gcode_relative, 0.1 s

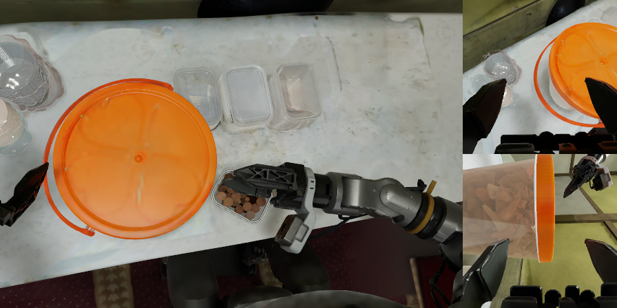R 209 81 196, 17 99 -1, 3 1 100, 81. L 232 346 279, 69 -38 -62, -47 -88 2, 82. Camera 153 199 704, 17 -21 -96, -4 -98 21

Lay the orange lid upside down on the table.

T1 G91 G1 X0.5 Y0.3 Z-0.3 A0.0 B0.0 C0.0 S81.8
